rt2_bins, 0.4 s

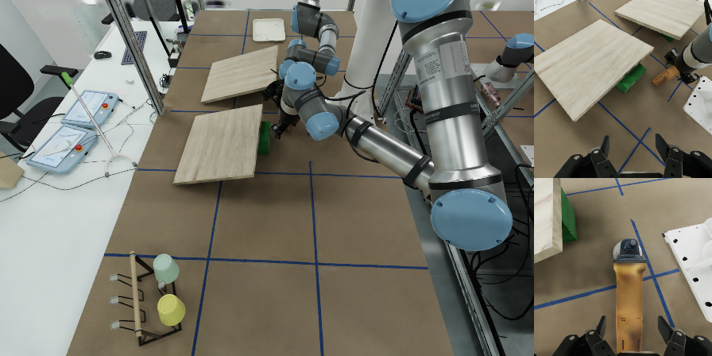R 296 70 87, -10 -33 -94, -96 27 0, 83. L 335 416 292, 8 -32 -94, -73 -66 16, 74. Camera 374 1121 1000, 3 -57 -82, -100 -3 -1

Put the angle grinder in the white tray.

0 126 122 112 129 126 128 14 127 128 128 128 128 128 39
